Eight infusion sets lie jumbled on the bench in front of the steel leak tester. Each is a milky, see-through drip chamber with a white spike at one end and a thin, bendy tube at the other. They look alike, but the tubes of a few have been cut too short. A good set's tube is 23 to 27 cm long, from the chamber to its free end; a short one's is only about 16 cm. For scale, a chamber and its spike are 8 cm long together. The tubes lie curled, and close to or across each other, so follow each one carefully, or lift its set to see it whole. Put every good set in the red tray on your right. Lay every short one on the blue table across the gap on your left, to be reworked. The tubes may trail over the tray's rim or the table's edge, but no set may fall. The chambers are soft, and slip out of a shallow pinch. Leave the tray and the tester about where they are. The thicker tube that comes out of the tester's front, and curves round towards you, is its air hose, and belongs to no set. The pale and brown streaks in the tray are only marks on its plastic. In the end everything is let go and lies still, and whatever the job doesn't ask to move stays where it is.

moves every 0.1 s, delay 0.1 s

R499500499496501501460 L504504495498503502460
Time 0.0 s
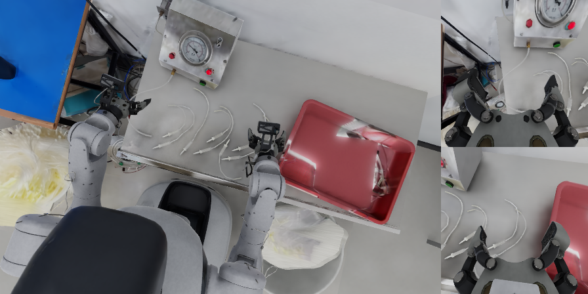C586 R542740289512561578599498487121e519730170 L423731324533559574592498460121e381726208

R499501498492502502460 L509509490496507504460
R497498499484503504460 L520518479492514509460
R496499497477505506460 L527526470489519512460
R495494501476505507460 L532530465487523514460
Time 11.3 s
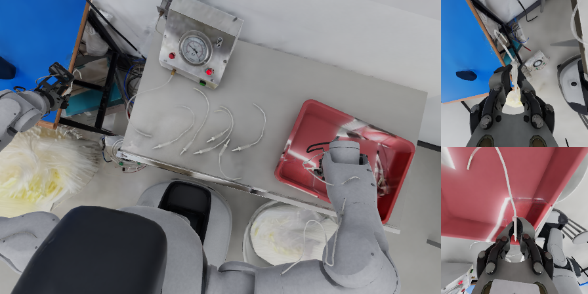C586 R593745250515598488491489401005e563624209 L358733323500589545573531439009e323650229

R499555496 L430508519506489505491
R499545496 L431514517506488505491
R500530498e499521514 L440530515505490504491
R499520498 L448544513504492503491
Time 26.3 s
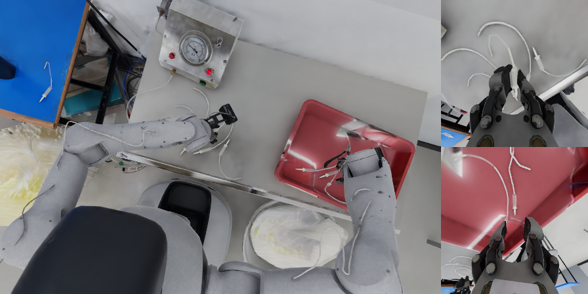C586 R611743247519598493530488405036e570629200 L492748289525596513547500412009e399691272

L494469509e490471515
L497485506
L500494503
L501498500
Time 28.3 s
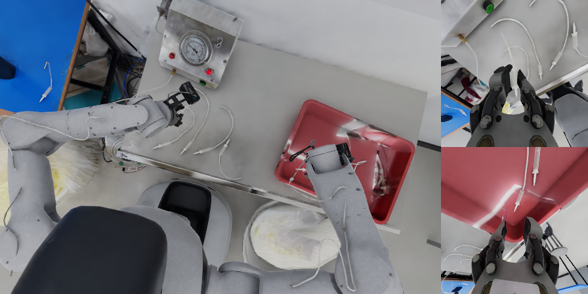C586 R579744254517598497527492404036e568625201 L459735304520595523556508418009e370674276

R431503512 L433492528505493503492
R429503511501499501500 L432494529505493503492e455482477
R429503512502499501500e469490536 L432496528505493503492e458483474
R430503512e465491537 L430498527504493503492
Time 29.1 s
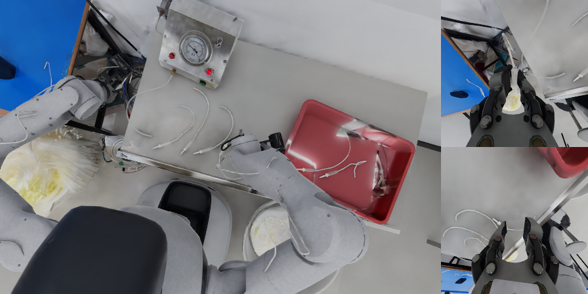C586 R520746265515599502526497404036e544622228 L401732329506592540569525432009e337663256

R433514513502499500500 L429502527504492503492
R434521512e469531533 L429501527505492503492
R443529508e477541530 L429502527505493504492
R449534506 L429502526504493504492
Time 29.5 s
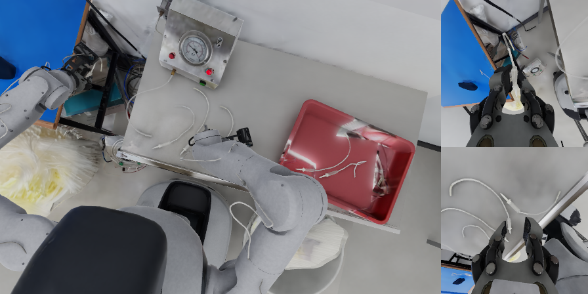C586 R495753270516599504527500404036e531630240 L374732340499589546574532441009e331661248

R467527502 L429503526504492503492
R479518501e496528510 L429503526504492503492e498505495
R492509501e509521504 L429507525504492504492e501509500
R496504499 L430510525504492503492
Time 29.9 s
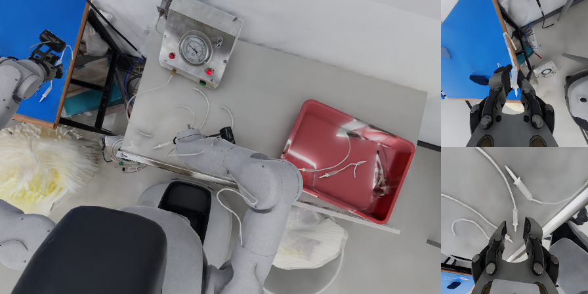C586 R486762271516599504528499404036e526641246 L345733352490585552578539451009e330662246

R500500501 L438526522504493503492
R500499502 L443538521504493503492
Re513511499 L463555510500496502492
Re515514499 L477561505
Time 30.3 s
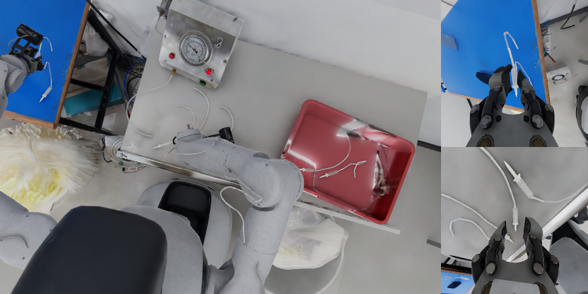C586 R486762271516599504528499404036e528643246 L325744360484582555580543459009e333667250

R498501498 L490555500
L495545497
L498530497
Re512513498 L499521497
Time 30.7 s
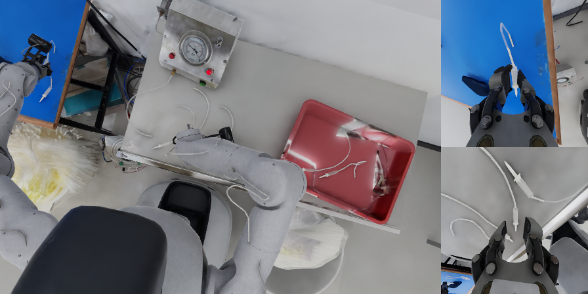C586 R486762271515599503527499404036e530646246 L322763362483582555581543460009e340676256

Re512512498 L498510498
L499505498
L499502499
L499502499
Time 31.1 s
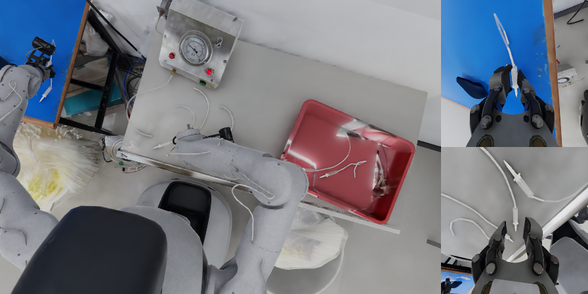C586 R486762271515599503527499404036e533648246 L322767361483582555581543460009e342678257

L499502499
L499501499
hold
hold
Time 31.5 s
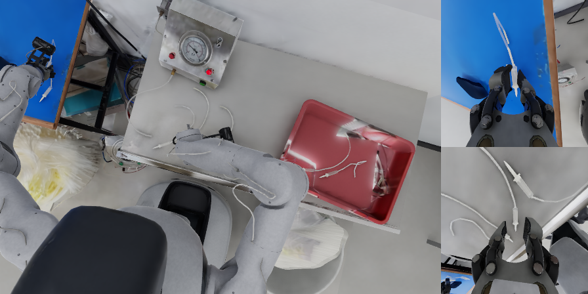C586 R486762271515599503527499404036e533649246 L321767361483582554581543460009e342678257

hold
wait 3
R500508500 L500500500500500500528
R500517500501500500500 L500500500500500500528
R499522500 L500499500500500500521
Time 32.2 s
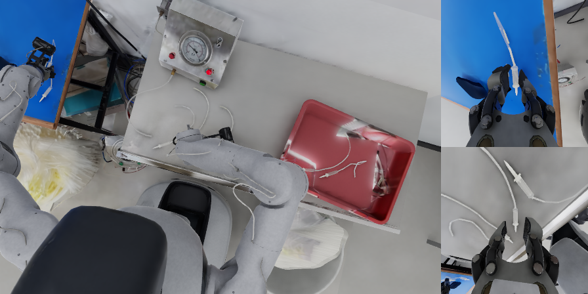C586 R486765271515599504527500404036e533652246 L321767361483582554581543460031e342678257

R499522499e503524501 L500497499
R499516500e505522500 L502490499
R499511499 L504483500
R500504501 L510467501
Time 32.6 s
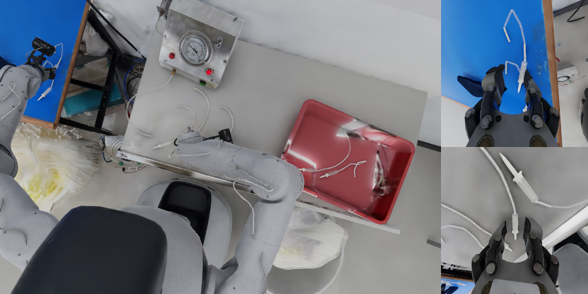C586 R485771271515599504528500404036e533658246 L322765360483583553580543459035e340676256

L514454500
L512459502
L509472502
Re504505498 L505486502
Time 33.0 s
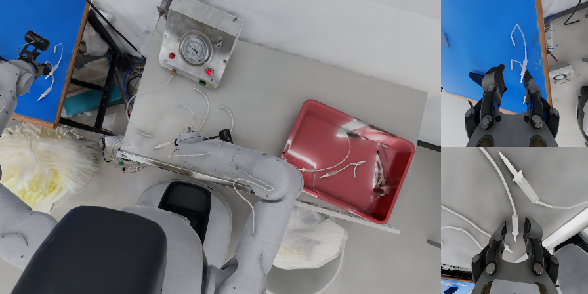C586 R485771271515599504527500404036e533659246 L325751359483583554580543459035e335670252

Re504505498 L502493502
L501497502
L501498502
L501498502
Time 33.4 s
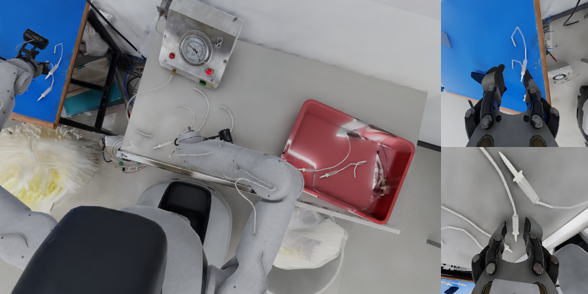C586 R485772271515599504527500404036e534660246 L326749359483582554580544459035e334669251

L501498502
L501498501
hold
hold
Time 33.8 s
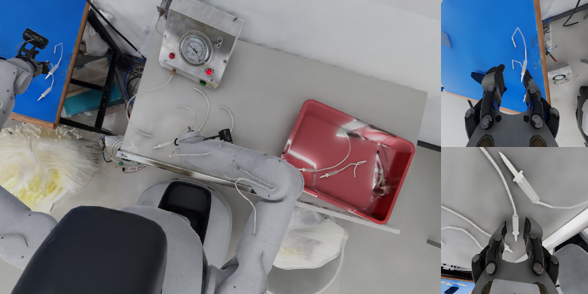C586 R485771271515599504527500404036e534660246 L326749360483582554580543459035e334669251

hold
hold
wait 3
R500500500500499500464
R500500500500499500464
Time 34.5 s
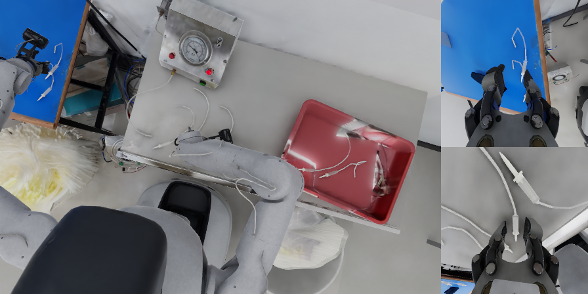C586 R486771271515599505528500404023e534660246 L326749360483582554580543459035e334669251

R499500499500500500477
R499500499500500500493
R499500499500500500493
R500500499500500500493
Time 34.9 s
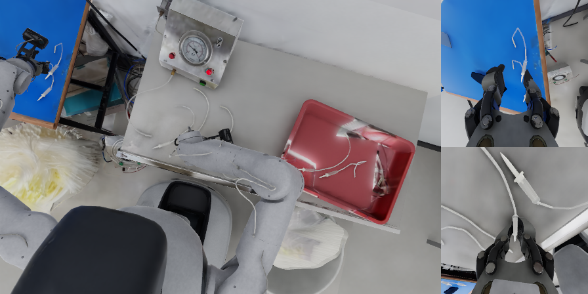C586 R486771272515599505528500404008e534659246 L326749360483582554580543459035e334669251

R500490499
R500480499
R506456502500498501493
R511438502500496500493e528468484
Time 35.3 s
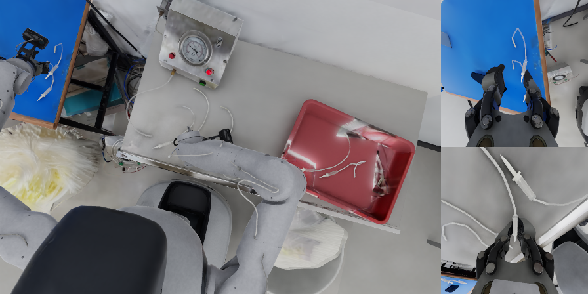C586 R486766270515599504528499404008e536656245 L326749360483582554580543459035e334669251

R518430506502494500493e533466478
R519432504502492502493
R517449504502494501493
R512466504502497500493
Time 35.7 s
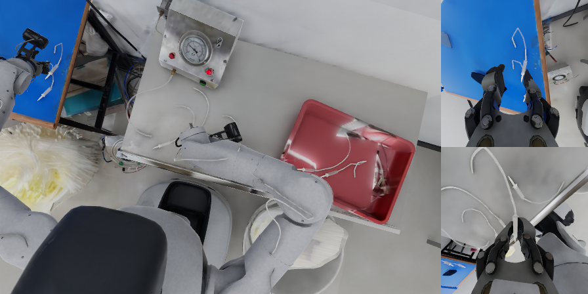C586 R493738271514599506538500408008e547642237 L326749360483582554580543459035e334669251

R506485501
R502495502
hold
hold
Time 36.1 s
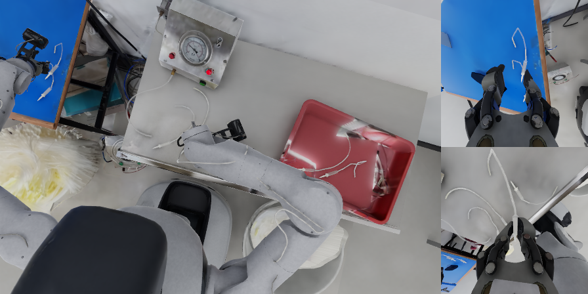C586 R494734271514599506539500408008e549638234 L326749360483582554580543459035e334668251

hold
R509494499500501500493 L509500496
R517489498499502500493 L518500492499501499500
R537479497499505500493 L537502481497503498500
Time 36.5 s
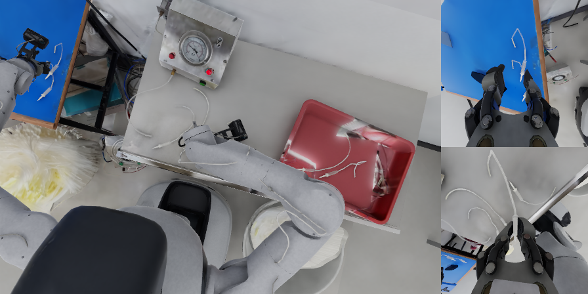C586 R497732271514599505539500408008e553636230 L330749358484583554581543459035e333668250

R551471495499508500493 L549502474497502497500
R563470495499510499493e530477454 L560503470496504497500
R567472494499510499493e526478451 L562503469496504497500
R571477493499511500493 L563503469496504496500
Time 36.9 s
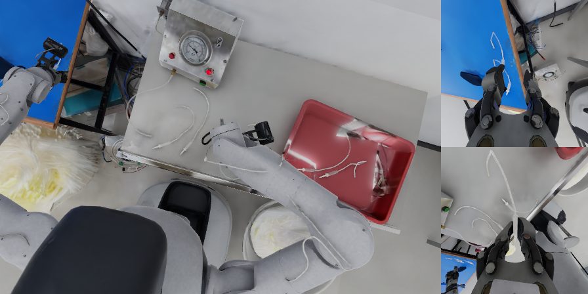C586 R521721268516599501529496404008e561629217 L351749347488585551581538455035e331666247

R572482493499511501493 L562503468495504496500
R574489493499512500493e462429471 L562502468496504497500
R589488491498513496493e452431481 L563502469496504497500e505513504
R603489490497515495493e463453487 L564503468496504496500e508517507
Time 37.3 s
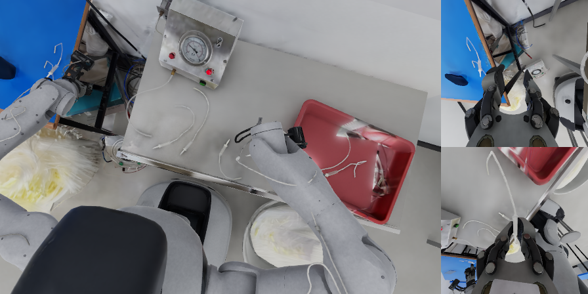C586 R538719265512599497519495402008e561619206 L373749336493588547581532451035e332667248

R605491488497515495493e478476494 L564503469496504496500
R597499488497514496493 L563503469496505497500
R582508490498513497493 L564501470496504496500
R564528492498511499493 L563501469496504496500
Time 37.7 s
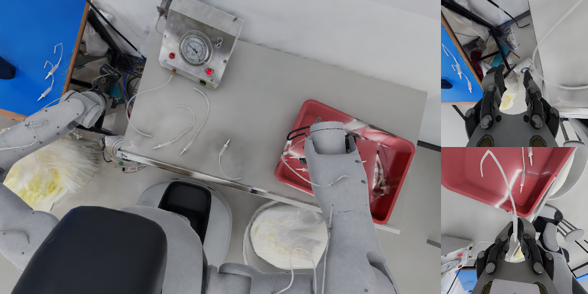C586 R576718261515598491501490400008e554611205 L398750323499591541580525446035e336673252

R557544492498510500493e511530527 L563501469497504497500
R537561493498506501493e507534535 L563502469497504497500
R527568492497502498493 L564502469496505496500
R509569495 L563501469496504496500
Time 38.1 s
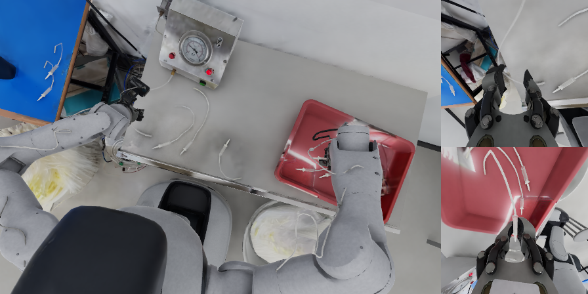C586 R596740259515598488491489401008e560625214 L426750309506593536579517441035e349682261

R502567496 L563501469497504497500
R499555497 L563501469497504497500
R500545497 L562501469496504497500
R501530499 L562501469496504497500
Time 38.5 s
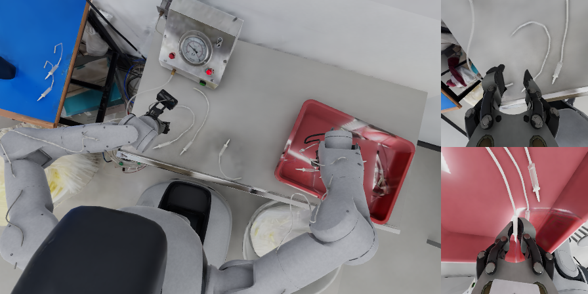C586 R596761259514598487490488401008e562638222 L448750298511594531578511438035e363687268

R500519498 L562501470497504497500
R501508500e495505508 L562502470497504497500
R501503501e494501507 L561503469497504497500
R502500501 L560509469497503497500
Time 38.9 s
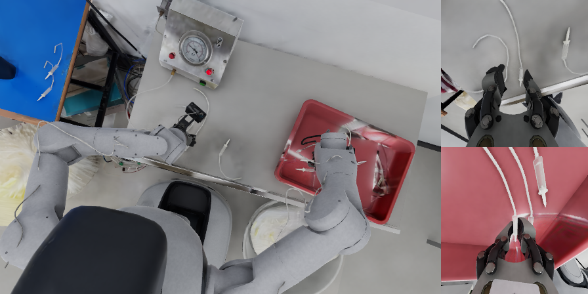C586 R596768258514598487490488401008e562644225 L473751285517595525575504434035e384692271

L559515470497503497500
L551522473e548510488
L543526476e544510485
L528522483
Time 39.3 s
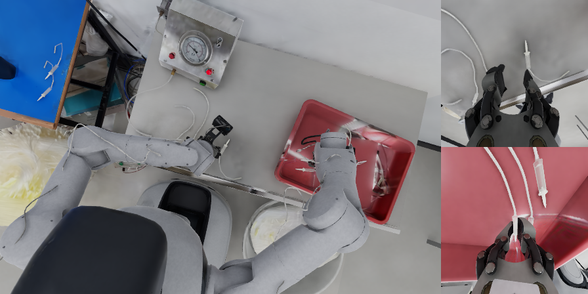C586 R597768258515598486490488401008e561644225 L496757274521595522574499432035e403696268

L517516488
Re496499504 L508509495
Re496499504 L503504497
L500502499
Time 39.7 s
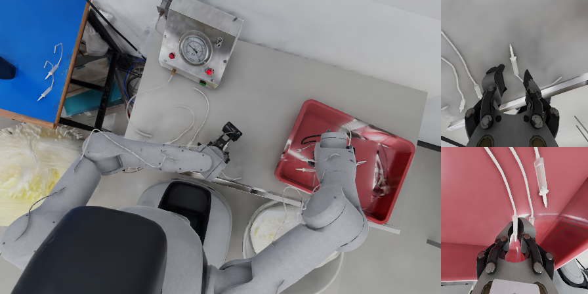C586 R597768258514598487490488401008e560644226 L502762270521595522574499432035e411699265

hold
hold
hold
hold
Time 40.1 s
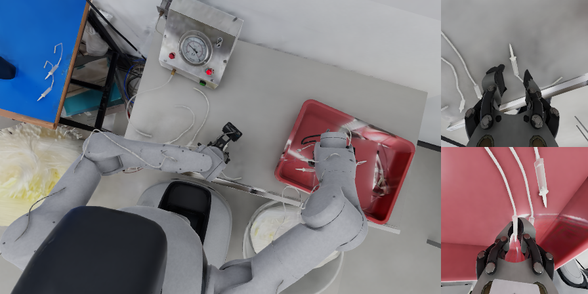C586 R597768258515598486490488401008e560643226 L502762270520595522573500432035e411699264

hold
hold
hold
R500499500500500500529 L501509500
R500499500500500500529 L501517500
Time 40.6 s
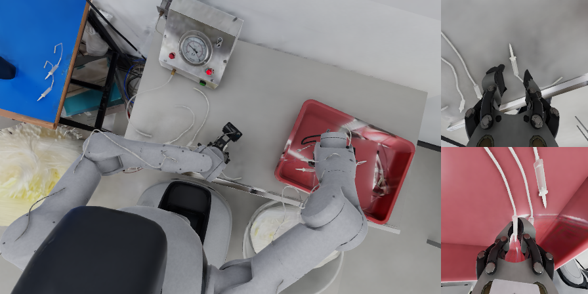C586 R597768258515598486490488401011e560643226 L502762270521595522573500432035e411699264

R500498500500500500522 L499522499
R499497500500500500506 L499521500
R497487500 L499516500
R495478500 L499510499
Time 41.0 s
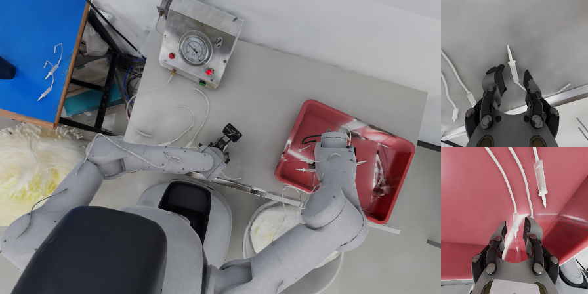C586 R596765258514598486490488401036e559640225 L502771270521595522573500432035e411703261

R492457503 L500504499
R489441504 Le501506494
R491448506 Le501506494
R494464505
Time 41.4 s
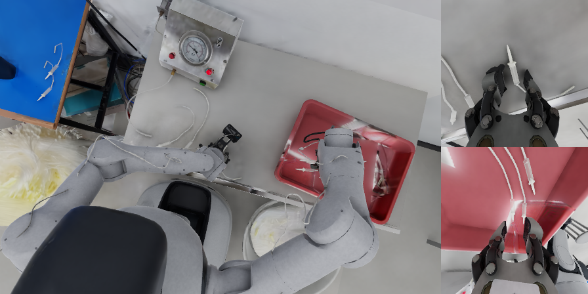C586 R593749259514598486490487401036e558630222 L502772270521595522573500432036e411704259

R496484500e490486500
R499494500e492494504
R500499498
hold
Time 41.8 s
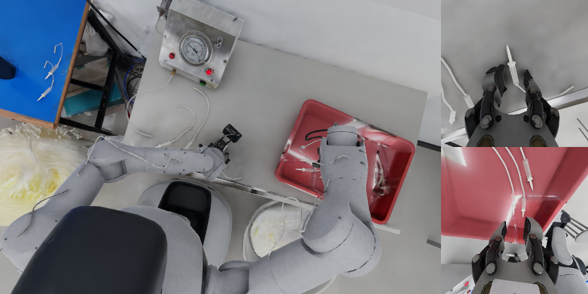C586 R592743260515598487490488401036e555624221 L503772270521595522573500432036e411705259

hold
hold
L500500500500499501464
L500500500500499501464
L500500500500500500477
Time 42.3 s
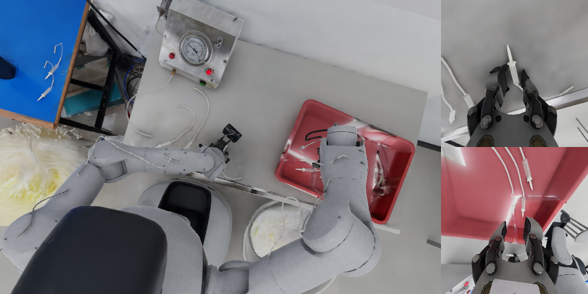C586 R592743260515598486490488401036e554624221 L502772270520596522574500432016e411705259

L500500501500500500492
L500500501500500500492
L500500501500500500492
L500491501
L500482501
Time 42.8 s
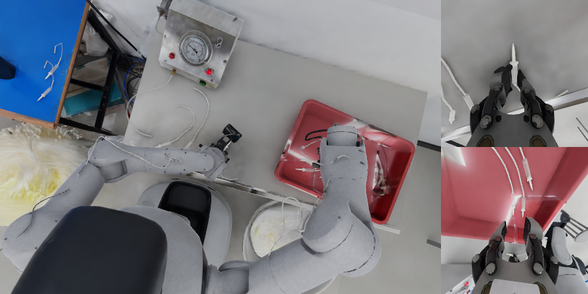C586 R592743260515598486490488401036e554624221 L502772270520596521574500432008e411704260

L497461504
L493445507
L489437513
L485439514
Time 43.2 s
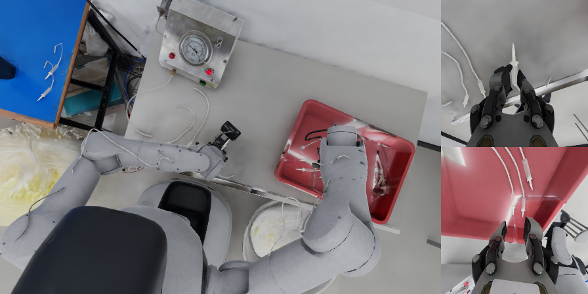C586 R592743260515598486490488401036e554624221 L499756271519596520574500432008e409697266

L487455513
L492470510
L496487505
L499495502
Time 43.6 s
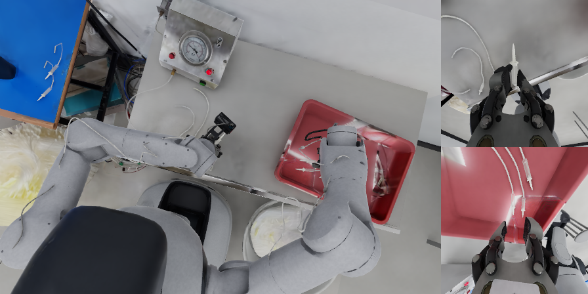C586 R592743260515598486490488401036e554624221 L495740275520596521573499432008e405687274

hold
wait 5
R490501501501497501500 L491499503
R481501502501495501500 L482498506
R460501505501490500500 L464495514502498502492
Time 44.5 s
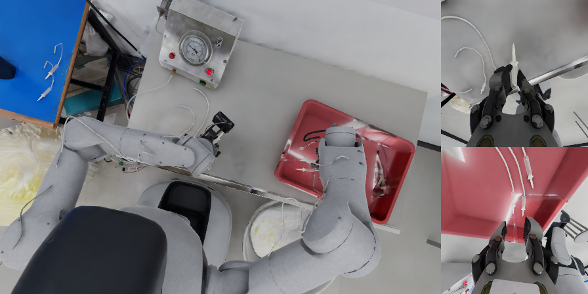C586 R588743260514598488494488401036e552622221 L491739276520596521573500432008e399685275

R444501509502486500500e477483507 L450493519503498503492
R432501509501484502500 L440491525505497503492
R433501508501483501500 L436491524504497503492
R431501509502483501500 L435491525504497503492
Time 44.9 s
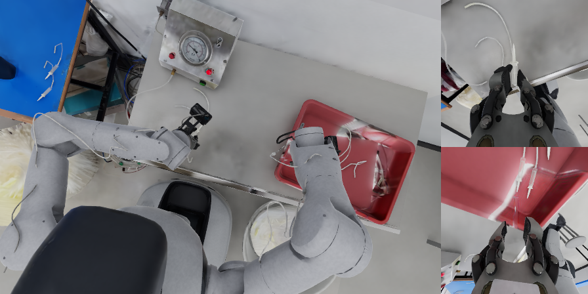C586 R564744264516599494515491402036e544617224 L468736285515595526575506434008e381680276

R430501508502483501500 L436491525504497503492
R431502508502483501500 L435492525504497502492e441477484
R431502508501483501500e480499510 L435494525504497502492e442476478
R431502508501483501500e481502511 L433495526504497504492
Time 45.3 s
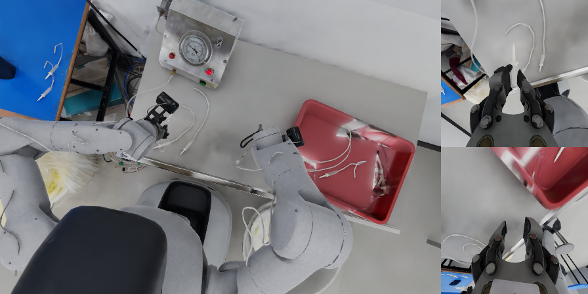C586 R537744268516599500538494408036e534614228 L442733295511594532577512438008e357673270

R429503508502483501500 L434496525503497503492
R430503507502483501500 L434497525504497503492
R430503507501483501500 L433499524504497503492
R431505508502483501500 L433501523503497503492
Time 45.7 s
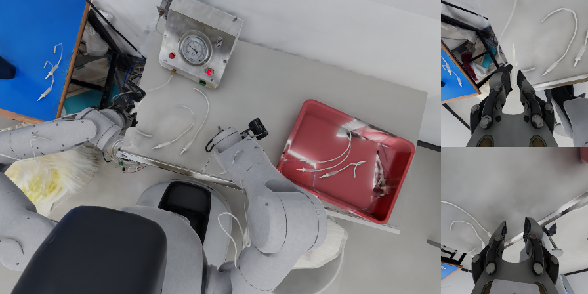C586 R512745271513599506556497417036e525615232 L418732304506593536578519440008e340666258

R431507509502483501500e475515516 L433501524503496503492
R432515508502485501500e477525520 L432501525504496503492
R433522508502488501500 L432501525504496503492
R443529505500494500500 L431502524503496503492
